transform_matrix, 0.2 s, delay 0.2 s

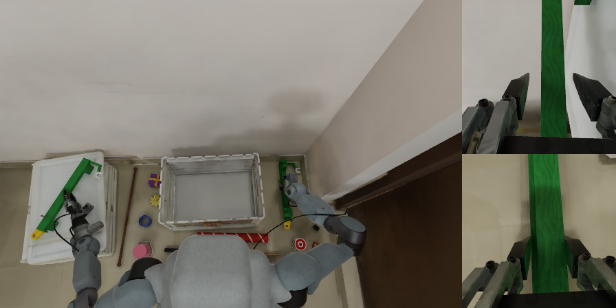R 466 -369 39, 33 0 -94, -2 -100 -1, 36. L 360 752 308, 86 51 1, -1 3 -100, 50. Camera 65 -25 1568, 37 -1 -93, 0 -100 2
right matrix: 0.944 -0.022 0.329 0.466 -0.023 -1.000 0.000 -0.369 0.328 -0.008 -0.944 0.039; gripper: 0.036
left matrix: 0.509 -0.007 0.861 0.360 -0.860 0.033 0.509 0.752 -0.032 -0.999 0.010 0.308; gripper: 0.050

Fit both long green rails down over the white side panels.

right matrix: 0.944 -0.024 0.330 0.466 -0.026 -1.000 0.000 -0.368 0.330 -0.009 -0.944 0.039; gripper: 0.000
left matrix: 0.509 -0.012 0.861 0.362 -0.861 0.022 0.509 0.755 -0.025 -1.000 0.001 0.307; gripper: 0.000
